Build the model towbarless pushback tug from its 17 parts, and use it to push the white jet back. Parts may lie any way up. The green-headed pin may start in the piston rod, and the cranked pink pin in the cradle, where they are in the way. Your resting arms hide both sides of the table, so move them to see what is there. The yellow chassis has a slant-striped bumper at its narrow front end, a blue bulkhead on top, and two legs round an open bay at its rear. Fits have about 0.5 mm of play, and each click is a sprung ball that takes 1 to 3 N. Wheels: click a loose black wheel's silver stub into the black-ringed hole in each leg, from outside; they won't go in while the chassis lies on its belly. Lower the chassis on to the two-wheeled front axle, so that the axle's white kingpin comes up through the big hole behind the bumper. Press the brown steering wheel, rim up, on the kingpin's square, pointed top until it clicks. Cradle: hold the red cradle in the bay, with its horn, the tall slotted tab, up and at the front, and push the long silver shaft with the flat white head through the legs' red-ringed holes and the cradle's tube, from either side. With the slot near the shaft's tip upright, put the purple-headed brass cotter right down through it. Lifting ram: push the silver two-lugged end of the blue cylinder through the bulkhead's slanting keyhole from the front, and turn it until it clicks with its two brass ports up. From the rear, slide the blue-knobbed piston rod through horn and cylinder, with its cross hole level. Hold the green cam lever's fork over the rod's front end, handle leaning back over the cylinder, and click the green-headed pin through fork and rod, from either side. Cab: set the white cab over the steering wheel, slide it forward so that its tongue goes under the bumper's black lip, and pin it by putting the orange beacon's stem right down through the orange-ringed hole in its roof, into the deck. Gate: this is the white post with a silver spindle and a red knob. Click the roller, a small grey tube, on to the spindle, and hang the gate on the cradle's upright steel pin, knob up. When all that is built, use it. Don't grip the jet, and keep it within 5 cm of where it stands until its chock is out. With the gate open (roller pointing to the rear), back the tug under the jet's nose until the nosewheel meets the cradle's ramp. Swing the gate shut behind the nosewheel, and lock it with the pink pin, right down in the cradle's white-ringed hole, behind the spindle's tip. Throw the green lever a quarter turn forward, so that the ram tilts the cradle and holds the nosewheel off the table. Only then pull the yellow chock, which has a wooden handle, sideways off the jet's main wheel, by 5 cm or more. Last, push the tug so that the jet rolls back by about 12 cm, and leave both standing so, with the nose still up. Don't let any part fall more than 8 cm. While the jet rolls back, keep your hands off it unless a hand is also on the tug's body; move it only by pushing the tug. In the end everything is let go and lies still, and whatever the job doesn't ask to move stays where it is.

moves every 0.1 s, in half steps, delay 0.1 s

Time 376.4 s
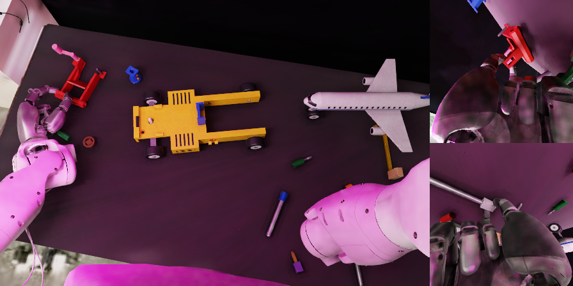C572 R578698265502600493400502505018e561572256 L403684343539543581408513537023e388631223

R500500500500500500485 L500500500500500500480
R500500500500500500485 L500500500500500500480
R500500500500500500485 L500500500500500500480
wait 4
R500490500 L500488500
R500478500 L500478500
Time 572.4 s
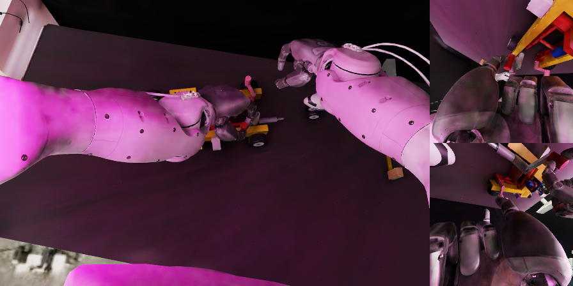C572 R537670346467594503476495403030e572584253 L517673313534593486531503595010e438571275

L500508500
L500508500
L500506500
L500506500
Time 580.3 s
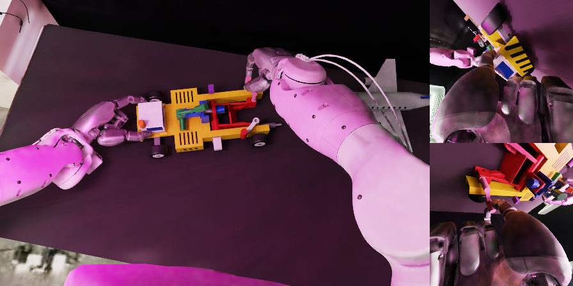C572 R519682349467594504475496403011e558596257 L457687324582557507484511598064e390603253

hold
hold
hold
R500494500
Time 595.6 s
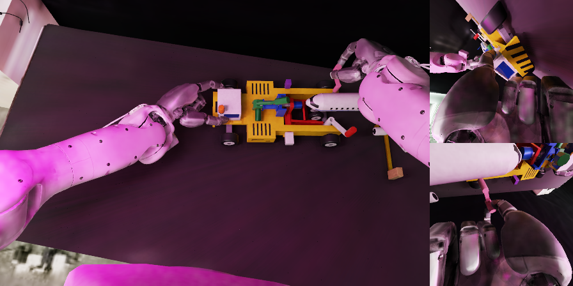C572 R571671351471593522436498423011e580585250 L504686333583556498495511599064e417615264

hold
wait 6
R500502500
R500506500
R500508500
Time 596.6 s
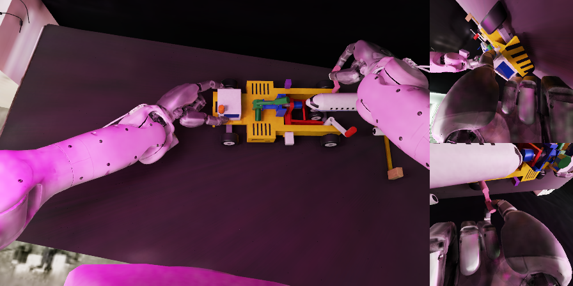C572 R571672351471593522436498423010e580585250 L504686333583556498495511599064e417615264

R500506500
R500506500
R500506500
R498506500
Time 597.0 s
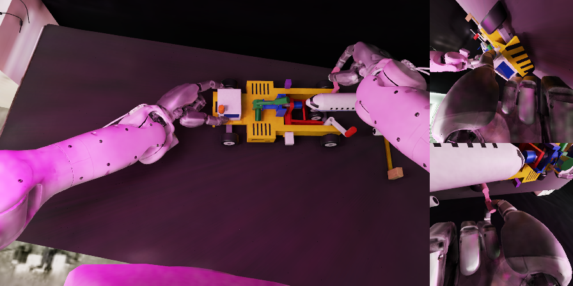C572 R571673350471593522436498423010e579586250 L504686333583556498495511599064e417615264

R498506500
R500508500
R500508500
R500506500
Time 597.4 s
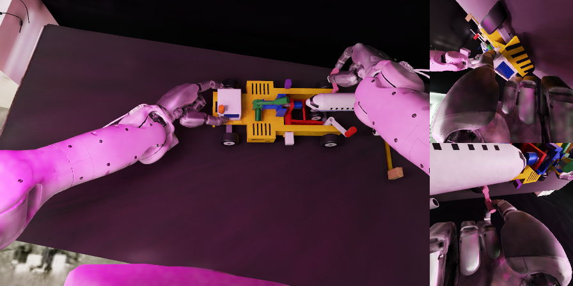C572 R571675350471593522436498423010e579588250 L504686333583556498495511599064e417615264

R500506500
R500506500
R500508500
R500508500
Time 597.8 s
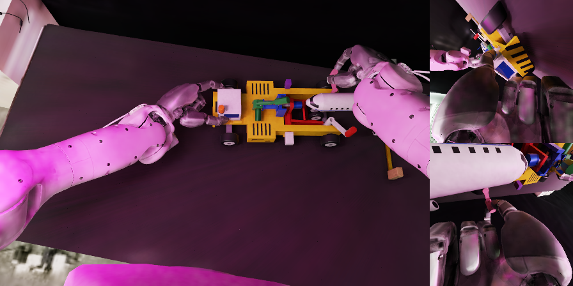C572 R571676350471593522436498423010e578589250 L504686333583556498495511599064e417615264

R500506500
R500506500
R500508500
R500508500
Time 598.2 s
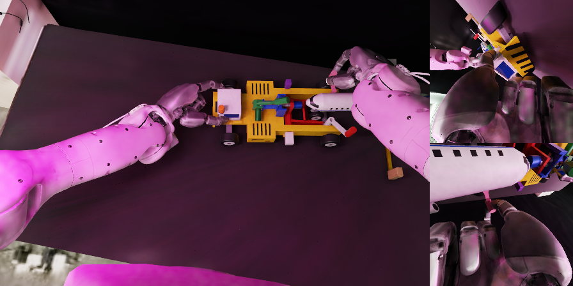C572 R571677350471593522436498423010e578590250 L504686333582556498495511599064e417615264

R500506500
R500506502
R500506502
R500506500
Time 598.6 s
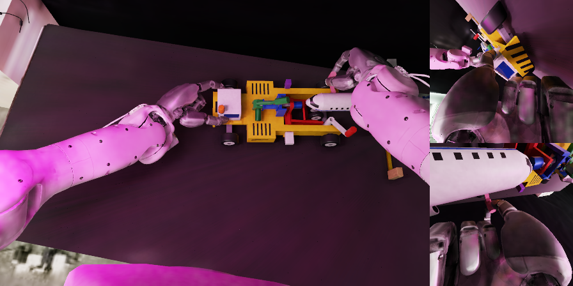C572 R571679351471593522436498423010e577591251 L504686333582556498495511599064e417615264

R500508500
R500508500
R500506500
R500506500
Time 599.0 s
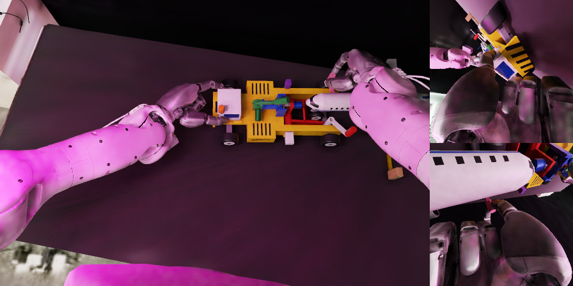C572 R571680351471593522436498423010e577592251 L504686333582556498495511599064e417615264

R500508500
R500508500
R500506500
R500506500
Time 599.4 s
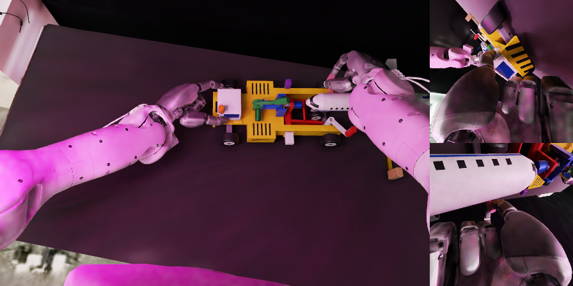C572 R571681351471593522436498423010e576594251 L504686333582556498495511599064e417615264

R500506500
R500506500
R500500500
R500500500
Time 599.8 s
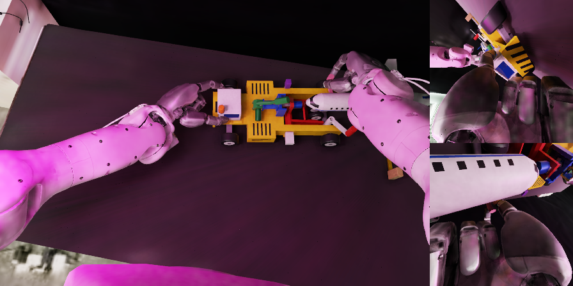C572 R571682351471593522436498423010e576594251 L504686333582556498495511599064e417615264

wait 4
R500500500500500500514
R500500500500500500513
R500500500500500500509
hold
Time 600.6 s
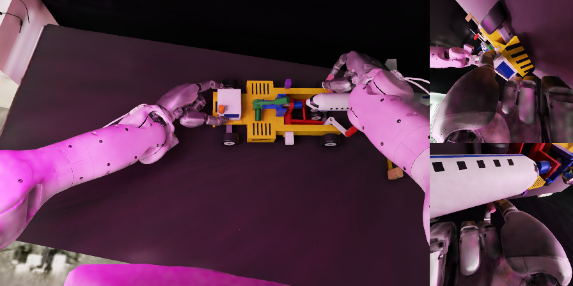C572 R571682351471593522436498423019e576594251 L504686333582556498495511599064e417615264

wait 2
R500488500
R500474500
R500446500500498500507
R498428498500496500507
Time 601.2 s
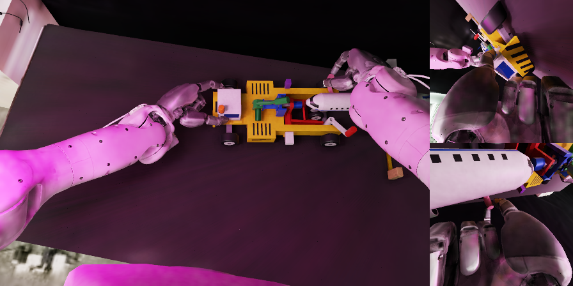C572 R570676351471593521437498423022e578588250 L504686333582556498495511599064e417615264

R469418485500478498509
R440418469500458498506
R426440456500448500507
R418462447500442500506
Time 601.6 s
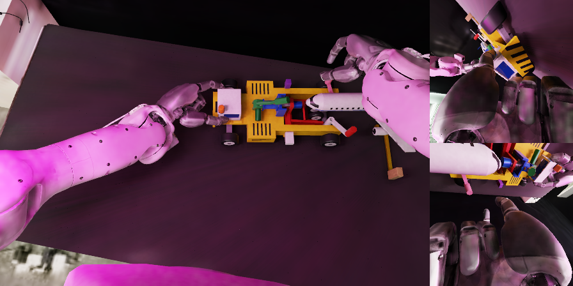C572 R559661344467594512460498408032e582576248 L504686333582556498495511599064e417615264

R419494441502442498505
R425518438504446497500
R450532456502464500500
R476536478502482500500
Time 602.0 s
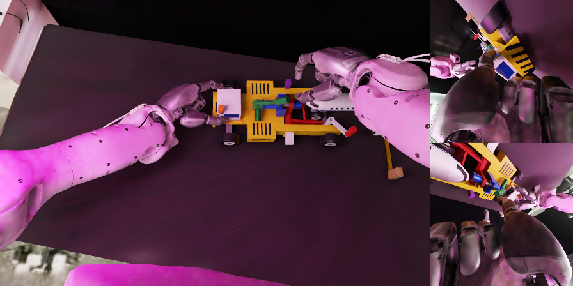C572 R544663333465594501496500400035e582572247 L504686333582556498495511599064e417615264

R490522491500494500500
R498506498
hold
hold
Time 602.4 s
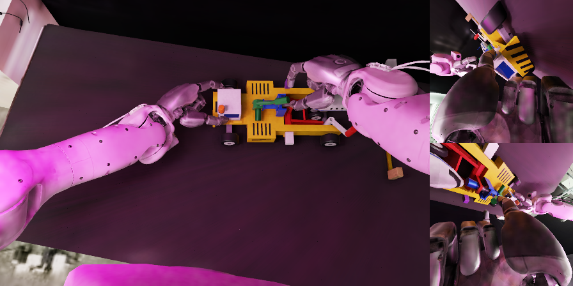C572 R543666332465594500498500400035e582574248 L504686333582556498495511599064e417615264

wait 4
R498508500
R494514499
R490524500
R490530500502498500500
R490530500500498500495
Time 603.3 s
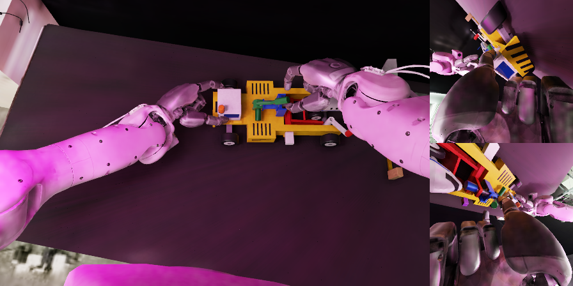C572 R541670332465594500499500400035e581577249 L504686333582556498495511599064e417615264

R490528500500500500495
R492520499
R494512501
R494504503500500500482
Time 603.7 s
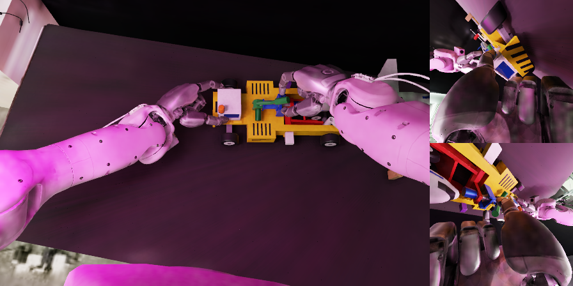C572 R540675331465594500499500400033e579580250 L504686333582556498495511599064e417615264

R494500501500500500482
R496500501500500500487
R498500500500500500495
hold
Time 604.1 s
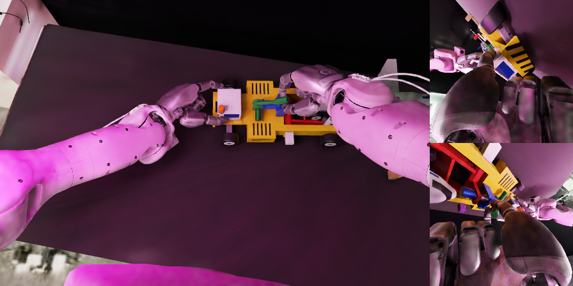C572 R539675332465594500499500400004e579580250 L504686333582556498495511599064e417615264

hold
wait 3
R496492501500500498500
R490486502
R482480501499500496500
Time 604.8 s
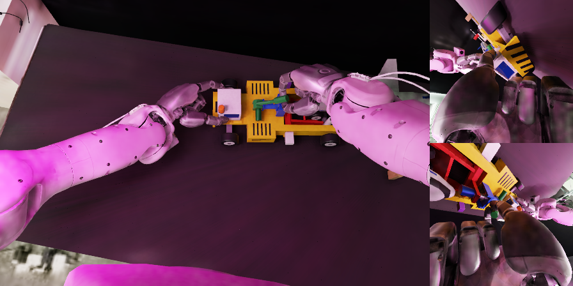C572 R538673332466594500499500400004e578579250 L504686333582556498495511599064e417615264

R476476500501500494500
R470476503
R468480503499500496500
R466484502499500494500
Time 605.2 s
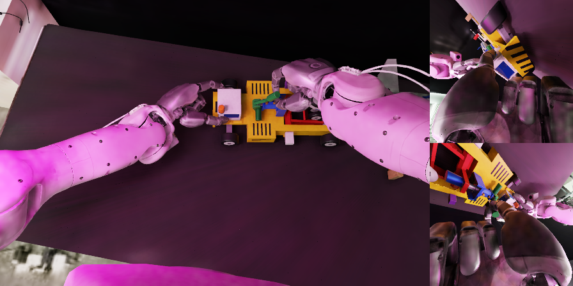C572 R532669332470595500499500400004e576575251 L504686333582556498495511599064e417615264

R464488502
R462492500499500496500
R462496500499500494500
R462498500
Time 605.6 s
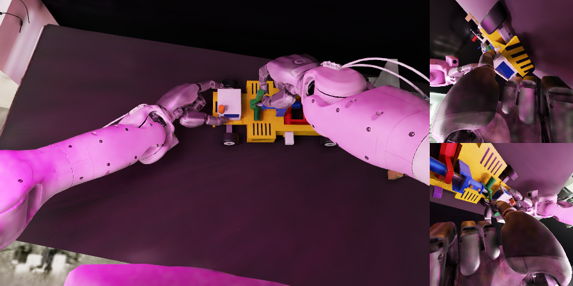C572 R524667332474596500499500400004e571573253 L504686333582556498495511599064e417615264

R462502500501498496500
R462508502501500494500
R462510502
R465514500499500496500
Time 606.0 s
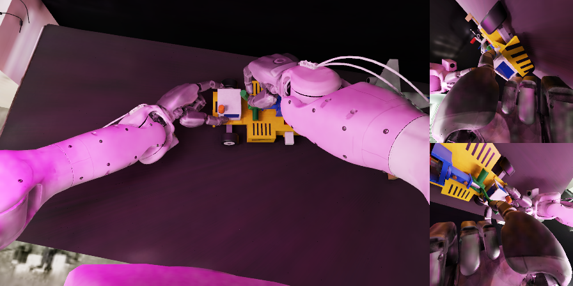C572 R516668333477597501499500400004e566573255 L504686333582556498495511599064e417615264

R467518499499498494500
R478516500
R486512500
R494506501
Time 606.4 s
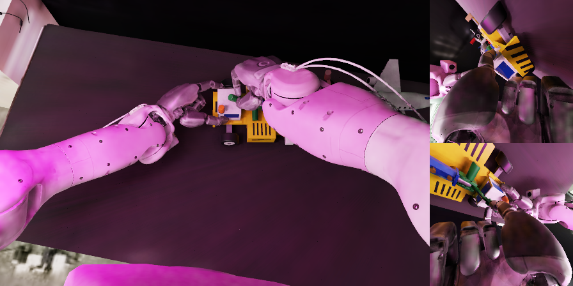C572 R511671333479598500500500400004e562575256 L504686333582556498495511599064e417615264

hold
hold
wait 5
R506486501
R512470500
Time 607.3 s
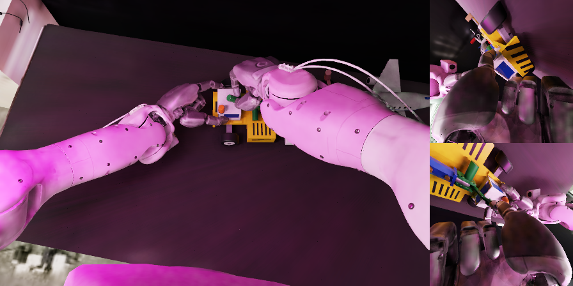C572 R511670333479598500500500400004e563573256 L504686333582556498495511599064e417615264

R528446495500502498507
R539428491500502498507
R571430478501504496512
R595442462501506494510
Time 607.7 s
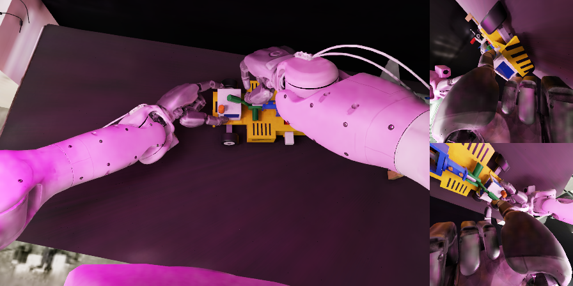C572 R521658330481598500498500400013e570564251 L504686333582556498495511599064e417615264

R608462458499506494511
R614480455499506492507
R615494450499506492509
R616500452501508494507e563486443
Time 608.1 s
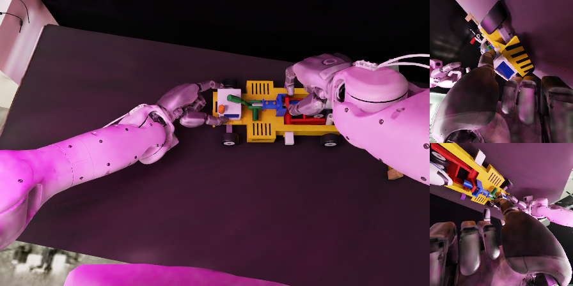C572 R545653320487599500494499400026e583555240 L504686333582556498495511599064e417615264

R614510453501508494509e560496445
R614518453499506494506
R612524453499506494507
R609530451499506492506
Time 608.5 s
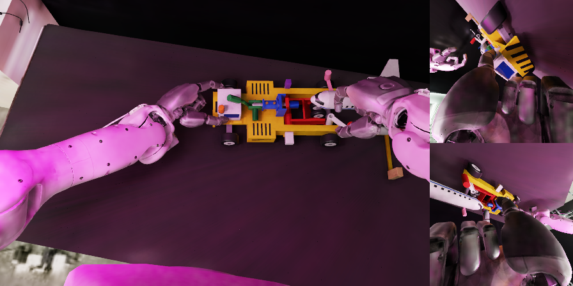C572 R569656310492600501488500401036e593554230 L504686333582556498495511599064e417615264

R606538452499506492507
R606544454499506494505
R604552456499506494500
R600560457499506494500
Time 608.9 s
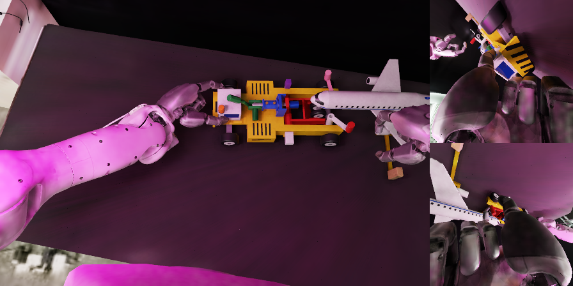C572 R592666300497600500484500401042e600559224 L504686333582556498495511599064e417615264

R590570459499506494500
R581578462499506494500
R553566475
R530550485
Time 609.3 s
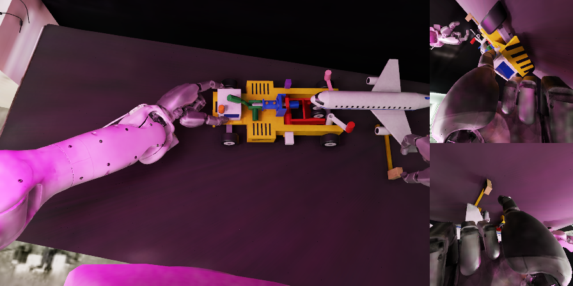C572 R609680293501600500480500402042e604567223 L504686333582556498495511599064e417615264

R513524492
R501506496
hold
hold
